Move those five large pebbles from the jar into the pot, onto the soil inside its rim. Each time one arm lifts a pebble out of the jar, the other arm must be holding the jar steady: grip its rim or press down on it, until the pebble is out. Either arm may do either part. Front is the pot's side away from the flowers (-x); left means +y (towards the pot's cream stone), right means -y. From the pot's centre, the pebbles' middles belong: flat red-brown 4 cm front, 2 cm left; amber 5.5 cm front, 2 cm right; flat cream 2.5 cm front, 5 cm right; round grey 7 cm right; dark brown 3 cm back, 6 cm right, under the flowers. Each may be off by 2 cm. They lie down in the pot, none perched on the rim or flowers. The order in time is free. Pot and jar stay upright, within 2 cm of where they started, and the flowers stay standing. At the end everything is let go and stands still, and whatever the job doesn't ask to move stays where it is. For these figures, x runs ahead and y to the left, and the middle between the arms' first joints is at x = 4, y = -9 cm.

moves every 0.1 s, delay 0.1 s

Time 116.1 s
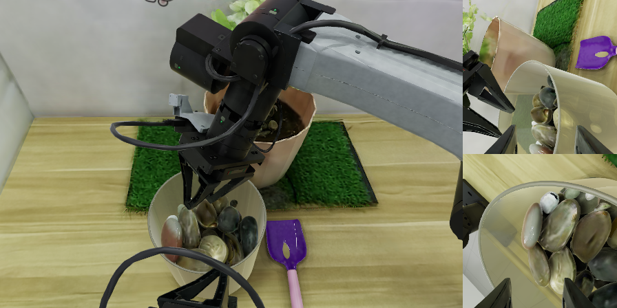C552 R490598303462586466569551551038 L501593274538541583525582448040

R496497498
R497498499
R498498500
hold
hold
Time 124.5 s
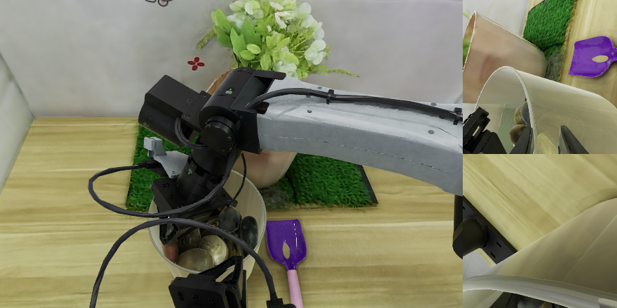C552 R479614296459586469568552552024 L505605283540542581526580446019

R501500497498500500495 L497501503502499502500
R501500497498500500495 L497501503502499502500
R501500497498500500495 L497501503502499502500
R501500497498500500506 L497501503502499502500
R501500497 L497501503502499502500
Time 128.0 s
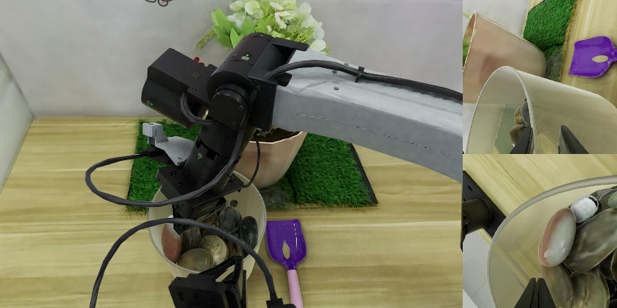C552 R484604295462587468563550560001 L505605283540542581526580446019

R500498502502500501506 L497501503502499502500
R500499502 L497501503502499502500
L497501503502499502500
L497501503502499502500
L497501503502499502500
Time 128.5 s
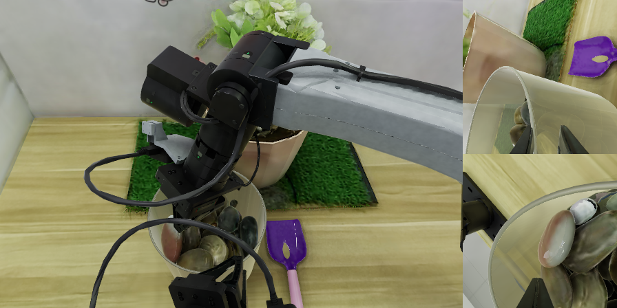C552 R484604296461587469563549560000 L505605283540542581526580446019

L497501503502499502500
R500499500500500500532 L497501503502499502500
R500499500500500500532 L497501503502499502500
R500499500500500500517 L497501503502499502500
L497501503502499502500
L497501503502499502500
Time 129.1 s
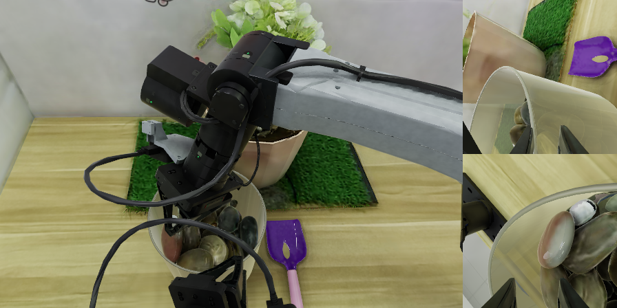C552 R483604296461587470563549561031 L505605283540542581526580446019

L497501503502499502500
L497501503502499502500
L497501503502499502500
L497501503502499502500
L497501503502499502500
L497501503502499502500
L497501503502499502500
L497501503502499502500
L497501503502499502500
L497501503502499502500
L497501503502499502500
L497501503502499502500
L497501503502499502500
L497501503502499502500
L497501503502499502500
L497501503502499502500
R502505505496504499500 L497501503502499502500
R504510511493508499500 L497501503502499502500
R504510511492510500500 L497501503502499502500
R504510509491511501500 L498501503502499502500
R502518498492507498500 L497501503502499502500
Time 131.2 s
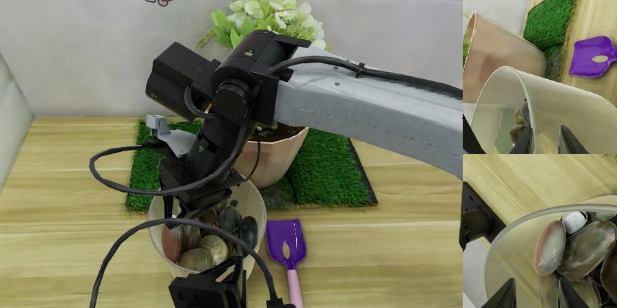C552 R483605299459586470565551556031 L505605283540542581526580446019

R497522489494503497500 L497501503502499502500
R496517488496501498500 L497501503502499502500
R497515489496501498500 L497501503502499502500
R499514490496500498500 L497501503502499502500
R501513491496500498500 L497501503502499502500
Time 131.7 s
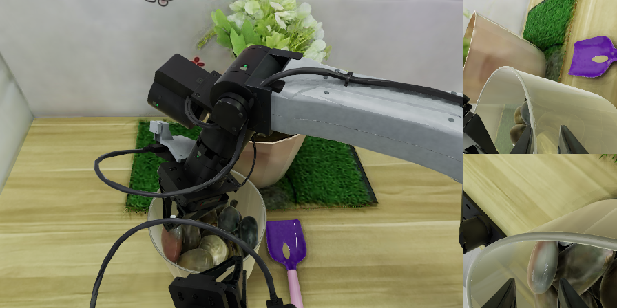C552 R482608299457585470567552553031 L505605283540542581526580446019

R502513492496501497500 L498501503502499502500
R502513492496501497500 L497501503502499502500
R502512493496501497500 L497501503502499502500
R502512493496500498500 L497501503502499502500
R501509493497500498500 L497501503502499502500
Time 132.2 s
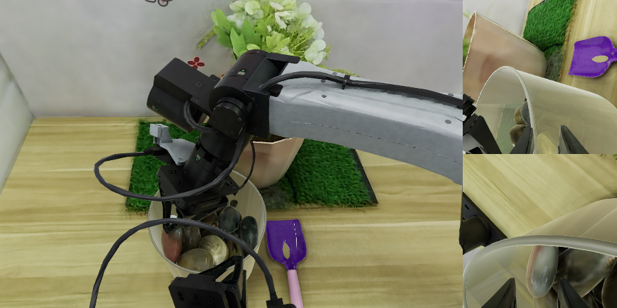C552 R482610299458585469568552552031 L505605283540542581526580446019

R501505495 L497501503502499502500
R500503497 L497501503502499502500
R500502499 L497501503502499502500
L497501503502499502500
L497501503502499502500
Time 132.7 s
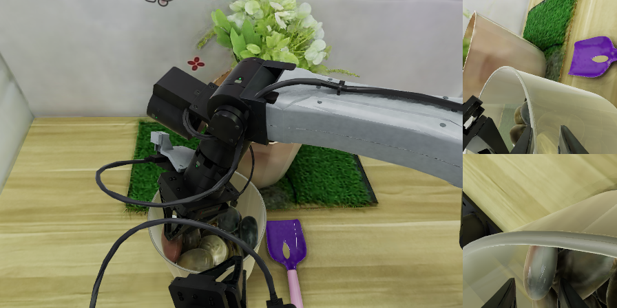C552 R482612297459585467569552551031 L505605283540542581526580446019

L497501503502499502500
R494496501501500502500 L497501503502499502500
R488491501502500504500 L497501503502499502500
R490498498501500502500 L497501503502499502500
R494504495500500500500 L497501503502499502500
R495505496500500500495 L497501503502499502500
R496506496500500500495 L497501503502499502500
R498506497 L497501503502499502500
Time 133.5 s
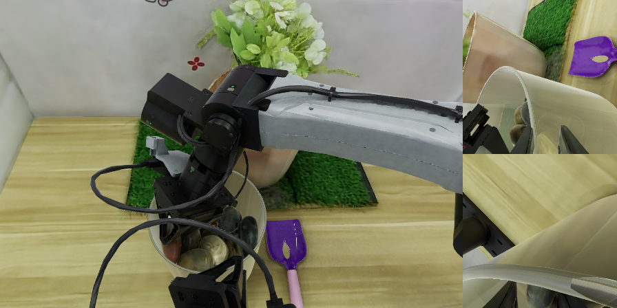C552 R480613296459585467568553550029 L505605283540542581526580446019

R499505496 L497501503502499502500
R500505496 L497501503502499502500
R501505496 L497501503502499502500
R501505496 L497501503502499502500
R501505496 L497501503502499502500
R501505496 L497501503502499502500
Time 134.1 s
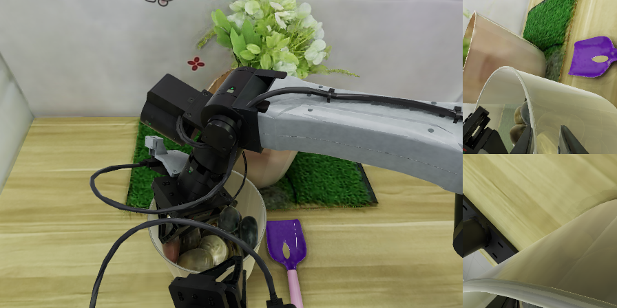C552 R479613296458585468568553551028 L505605283540542581526580446019

R501504496 L498501503502499502500
R501504496 L497501503502499502500
R501504495 L497501503502499502500
R501504496 L497501503502499502500
R501504496 L497501503502499502500
R501503496 L497501503502499502500
R501503496 L497501503502499502500
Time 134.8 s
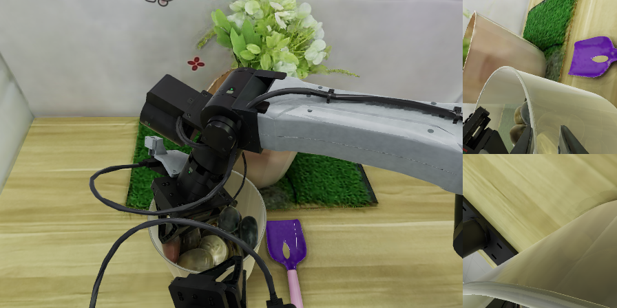C552 R479614296458585469568552551027 L505605283540542581526580446019

R501503496 L497501503502499502500
R501503496 L497501503502499502500
R501503496 L497501503502499502500
R501494497503501500500 L498501503502499502500
R501485499506502501500 L497501503502499502500
R500496498506502499500 L497501503502499502500
R500506499505502497500 L497501503502499502500
R500505500504502497500 L497501503502499502500
R501504500502501498500 L497501503502499502500
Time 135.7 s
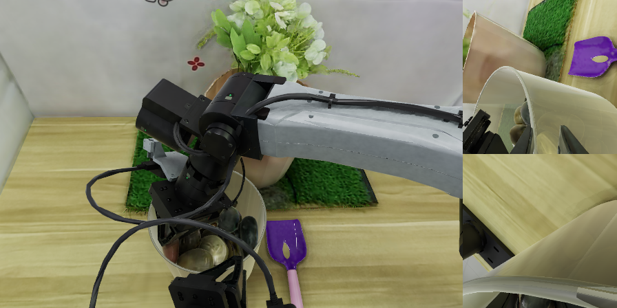C552 R479614296459587473570549552027 L505605283540542581526580445019

R500504500 L497501503502499502500
R500504500 L497501503502499502500
R501504500502500498494 L497501503502499502500
R500504500502500499494 L497501503502499502500
R500503500501501499488 L497501503502499502500
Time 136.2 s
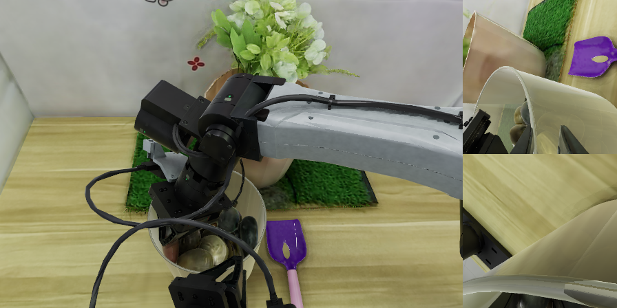C552 R479614296460588474570548552024 L505605283540542581526580445019

R500503500501500499488 L497501503502499502500
R500503500500500499488 L497501503502499502500
R500502500500500499504 L498501503502499502500
R500502500 L497501503502499502500
R500502499 L497501503502499502500
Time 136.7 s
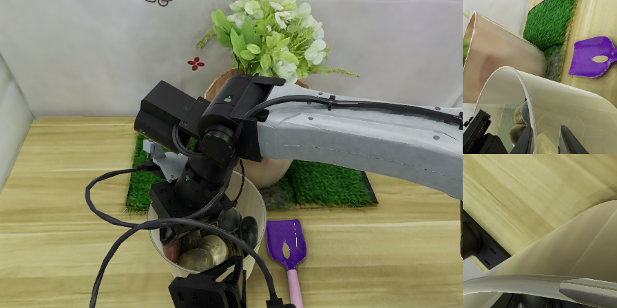C552 R479615296460588475571548553023 L505605283540542581526580445019

R500502500 L497501503502499502500
R500502500 L497501503502499503500
R500502500 L497501503502499502500
R500502500 L498501503502499502500
R499502500 L497501503502499502500
R499502500 L497501503502499502500
R499502500 L498501503502499502500
R499502499 L497501503502499502500
R499502499 L497501503502499502500
R500502500 L497501503502499502500
R500502500 L497501503502499502500
R499502499 L497501503502499502500
R502492504500500500500 L497501503502499502500
R504481509500501501500 L497501503502499502500
R504470511501500502500 L497501503502499502500
R504461513501499503504 L497501503502499502500
R507458518512493505500 L497501503502499503500
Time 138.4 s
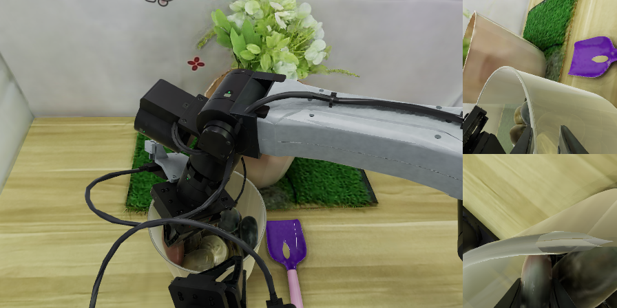C552 R482613294465589471573545551020 L505605283540542581526580445019

R510457522522486508500 L497501503502499502500
R514456526531479511500 L498501503502499502500
R518449529539474512500 L497501503502499502500
R526444531542472510500 L497501503502499503500
R528443534543471509500 L497501503502499502500
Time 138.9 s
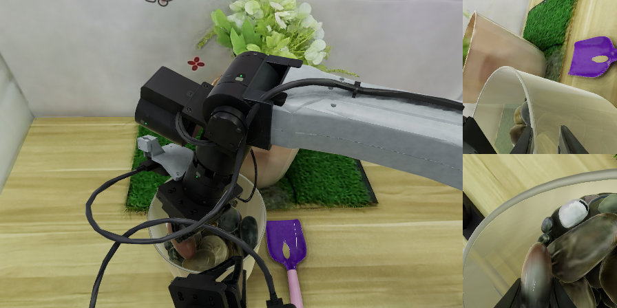C552 R487606296466593484555534577020 L505605283540542581526580445019

R529443535541470507500 L498501503502499502500
R529443534540469505500 L497501503502499502500
R530443537539469503500 L497501503502499502500
R533443540539470501500 L497501503502499503500
R531438541539469500500 L497501503502499502500
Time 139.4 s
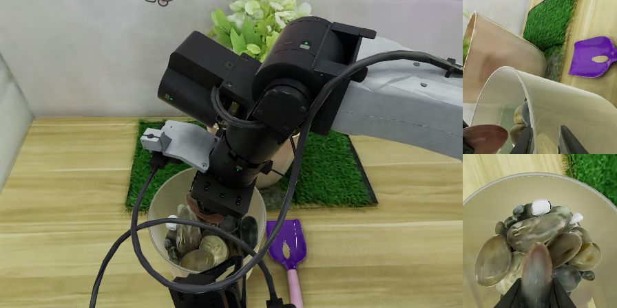C552 R494597302466594504522504598020 L505605283540542581526580445019

R529433541540469500500 L498501503502499502500
R529435543538468498500 L497501503502499502500
R529435544537468497500 L497501503502499502500
R528446546534468493500 L497501503502499502500
R526457548532467489500 L497501503502499503500
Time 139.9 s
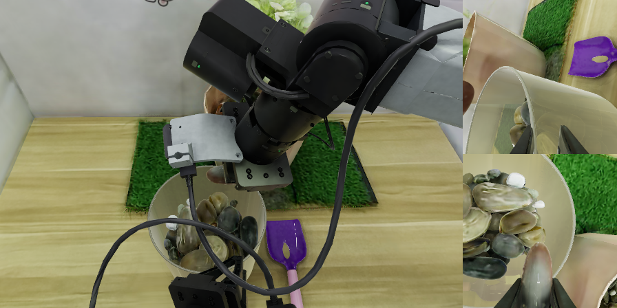C552 R502589311470593522472470591020 L505605283540542581526580445019

R526462548529468485500 L497501503502499503500
R526464548528468483500 L498501503502499502500
R524469548526470482500 L498501502502499502500
R524474547524473481500 L497501503502499502500
R522474545521476482500 L497501503502499502500
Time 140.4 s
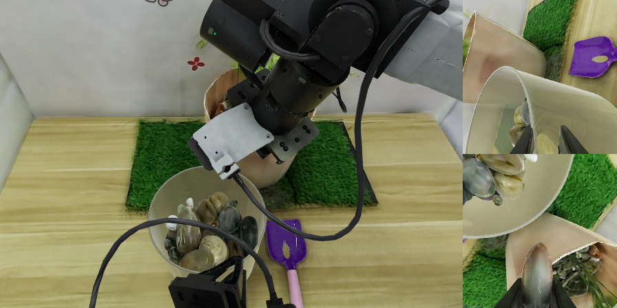C552 R509586321480593531434464566020 L505605283540542581526580445019

R521473543519479484500 L497501503502499502500
R519472539518483487500 L497501503502499502500
R519471535517485488500 L497501503502499503500
R519469531516487489500 L497501503502499502500
R518469530516488491500 L498501503502499502500
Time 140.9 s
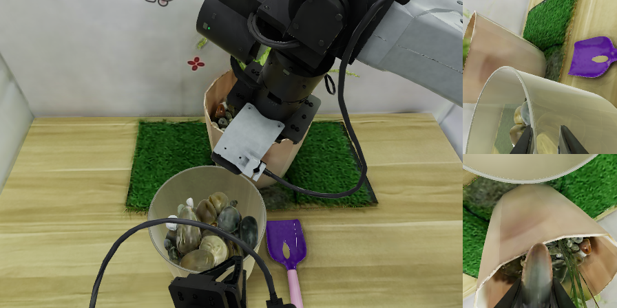C552 R512587329490592537412475540020 L505605283540542581526580445019

R517469528515491493500 L497501503502499503500
R517469525514494495500 L497501503502499503500
R515470523512497498500 L498501503502499502500
R514471522511500500500 L498501502502499502500
R513471520510502502500 L497501503502499503500
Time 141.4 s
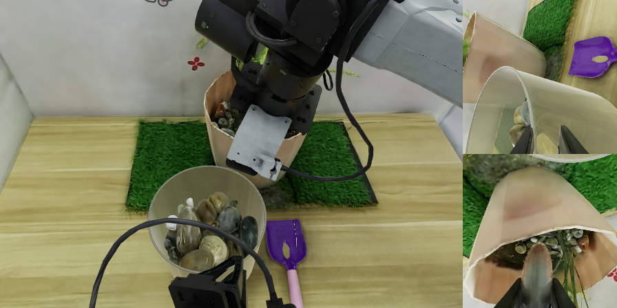C552 R514586331494591542405482525020 L505605283540542581526580445019

R513471520510503503500 L497501503502499502500
R513472520509503503500 L498501503502499502500
R511474517508503503500 L497501503502499503500
R508479510506502503500 L497501503502499503500
R504487503504500502500 L498501503502499502500
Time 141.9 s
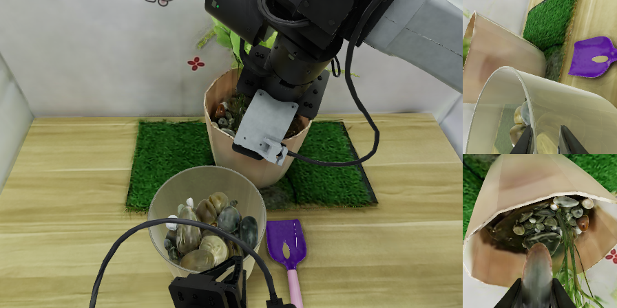C552 R516582337495587548406480526020 L505605283540542581526580445019

R503491499 L498501502502499502500
R502492498 L497501503502499503500
R502494498 L497501503502499502500
L498501502502499502500
R499503500 L497501503502499502500
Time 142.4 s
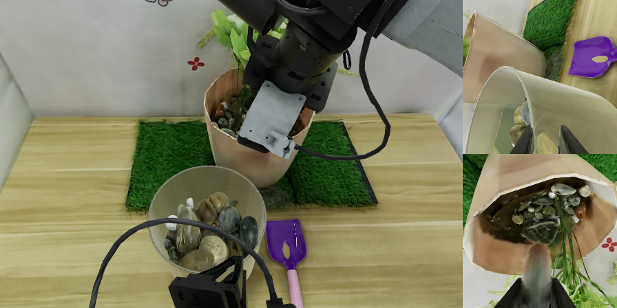C552 R517578336493586550406477525020 L505605283540542581526580445019

R499505500 L497501503502499502500
R500506499 L497501503502499503500
R500505499 L497501503502499503500
R500503499 L498501503502499502500
L498501503502499502500
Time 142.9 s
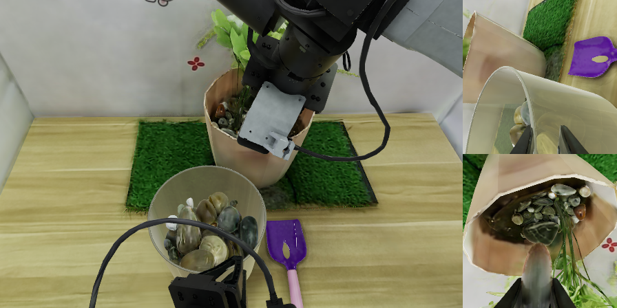C552 R517579337493586550406478525020 L505605283540542581526580445019

L497501503502499503500
R499517499494499499500 L497501503502499503500
R499534498488498498500 L498501503502499502500
R498539500484497497500 L498501503502499502500
R496535502483496497500 L497501503502499503500
R492537503484495496500 L497501503502499503500
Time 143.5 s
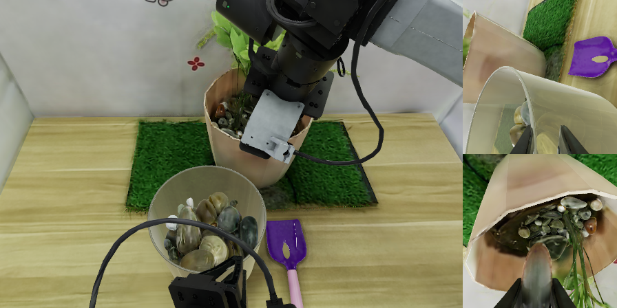C552 R518587337495591541405483527020 L505605283540542581526580445019

R489540504485495496500 L498501502502499502500
R489537502486495496500 L498501503502499502500
R490532502488496497500 L498501503502499502500
R491528503490497497500 L497501503502499503500
R493526503491497497500 L497501503502499503500
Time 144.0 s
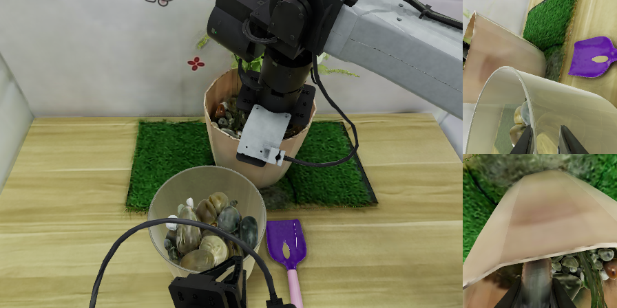C552 R517599339500596527403493525020 L505605283540542581526580445019

R494524503492498497500 L498501503502499502500
R495523503493498497500 L498501502502499502500
R495521503494498498500 L497501503502499503500
R495520502494498498500 L497501503502499502500
R496516501495499498500 L498501503502499502500
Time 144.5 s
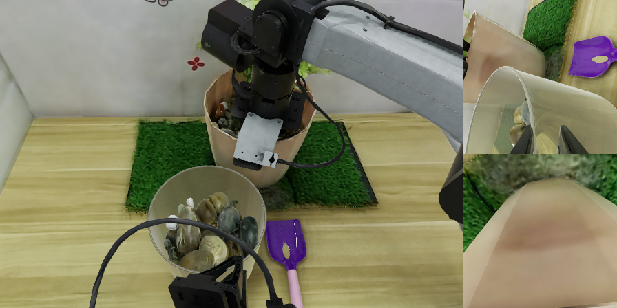C552 R516605340504597523403498524020 L505605283540542581526580445019

R496513501495499499500 L497501503502499503500
R496509500496500500500 L497501503502499503500
R496508500496500500500 L498501503502499502500
R496508500497500500514 L498501503502499502500
R496508500497500500510 L497501503502499503500
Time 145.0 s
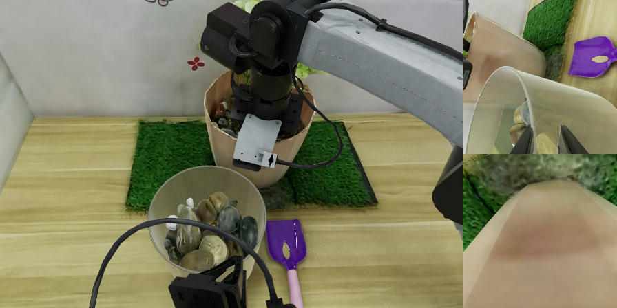C552 R516606341504598521403499523024 L505605283540542581526580445019

R497509499497500500505 L497501503502499502500
R498509499497500499500 L498501503502499502500
R499508498497499499500 L497501503502499503500
R499506498 L497501503502499503500
R499505497 L498501503502499502500
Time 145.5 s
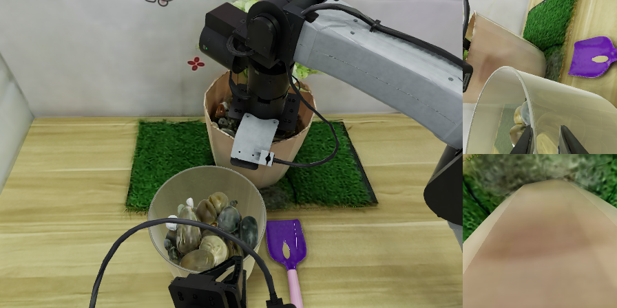C552 R515607341504598520403499523030 L505605283540542581526580445019

R500505497 L498501502502499502500
R500504497 L497501503502499503500
R500504497 L497501503502499502500
R500504497 L498501503502499502500
R500504498 L497501503502499502500
R500504498 L497501503502499503500
R500504498 L497501503502499503500
R500504498 L498501503502499502500
R500504498 L498501503502499502500
R500504498 L497501503502499503500
R500504498 L497501503502499503500
R500504498 L498501502502499502500
R493503500499500503500 L498501502502499502500
R487503503499500506500 L497501503502499502500
R483503504499501508500 L497501503502499502500
R481502504499501509500 L497501503502499503500
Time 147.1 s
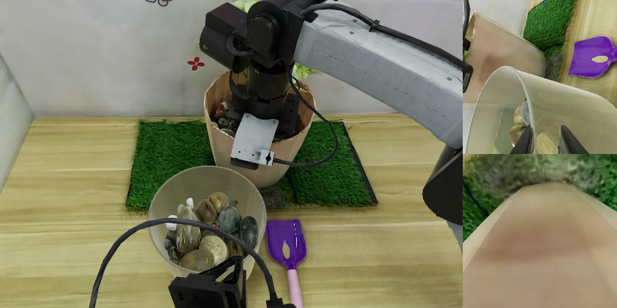C552 R515608341502598519403498523030 L505605283540542581526580445019

R485494501500501510500 L497501503502499503500
R489486499500502512500 L498501503502499502500
R492484499501502511500 L498501503502499502500
R492484499501502512500 L497501503502499503500
R487478496503501512500 L497501503502499503500
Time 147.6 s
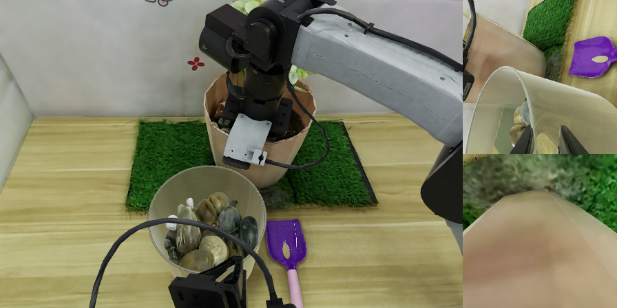C552 R511610342494599516403490524030 L505605283540542581526580445019

R483472493504500512500 L498501503502499502500
R488463495507501510500 L498501503502499502500
R491455495509501510500 L497501503502499503500
R496452492509502509500 L497501503502499503500
R500450488510502508500 L497501503502499502500
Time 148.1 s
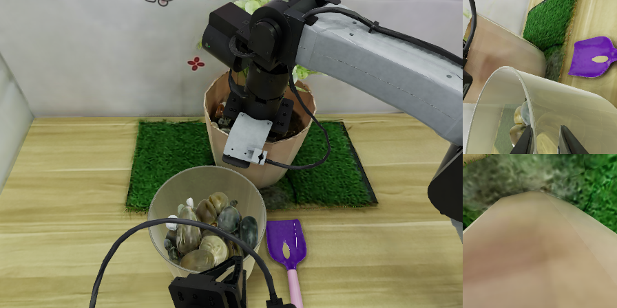C552 R511609341492598516404489525030 L505605283540542581526580445019

R503440487512502509500 L498501502502499502500
R508435487513503508500 L497501503502499503500
R510424490516504511500 L497501503502499502500
R510414494519506513500 L498501503502499502500
R510425492516511514500 L497501503502499503500
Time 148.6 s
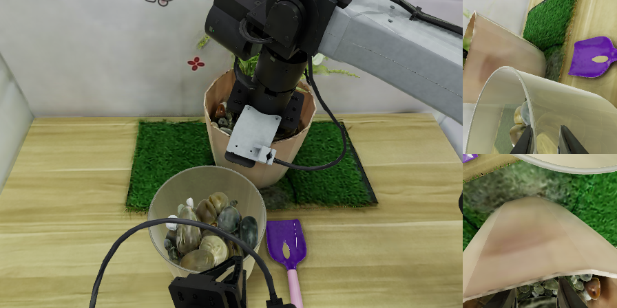C552 R511598335488597519405483525030 L505605283540542581526580445019

R509439489513516514500 L497501503502499503500
R503457484504524516500 L498501503502499502500
R497472481497531518500 L498501502502499502500
R495480479493536519500 L497501503502499503500
R495482477491539520500 L497501503502499502500
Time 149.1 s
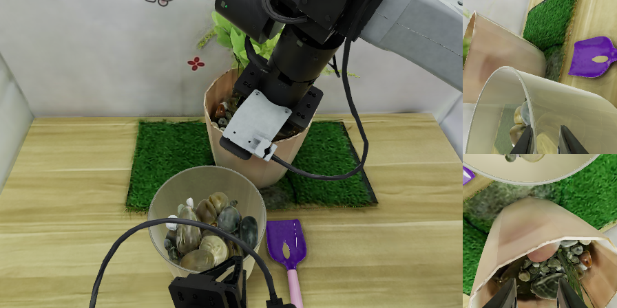C552 R511590328482596522417474550030 L505605283540542581526580445019

R495478475490541521500 L498501503502499502500
R495475474489542522500 L497501503502499503500
R494475474488542521500 L497501503502499503500
R494477475487542519500 L498501503502499502500
R494479476486542518500 L498501503502499502500
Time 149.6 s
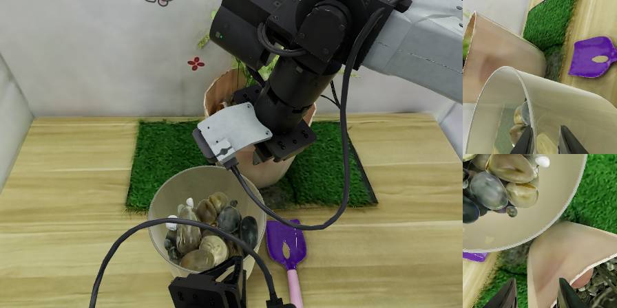C552 R509593319478597513451477584030 L505605283540542581526580445019

R494480477485542517500 L497501503502499503500
R494480477484542516500 L497501503502499503500
R494480477484541515500 L498501503502499502500
R493484477483541511505 L498501502502499502500
R492488478481541508505 L497501503502499503500
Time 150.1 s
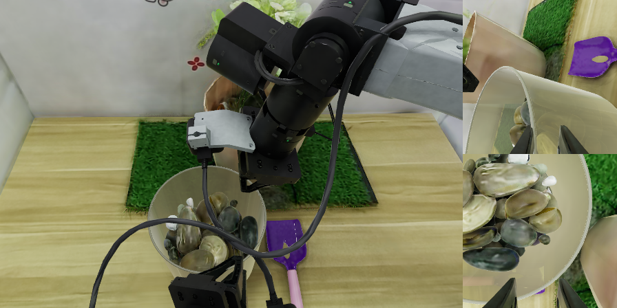C552 R507597310473596501499498600031 L505605283540542581526580445019

R491491479480540506500 L497501503502499503500
R492496479479540503500 L498501503502499502500
R489495480478539502500 L498501502502499502500
R486494481478539502500 L497501503502499503500
R485494481478539501500 L497501503502499502500
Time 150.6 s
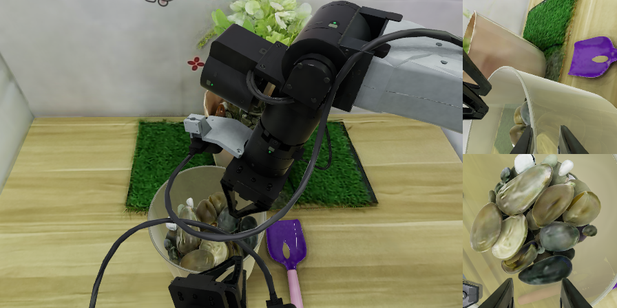C552 R504600301471595485549528582034 L505605283540542581526580445019

R486492481478538501500 L498501503502499502500
R488485484480535503500 L497501503502499503500
R490478486483532504500 L497501503502499503500
R490481490488525504500 L498501503502499502500
R489485493492519504500 L498501502502499502500
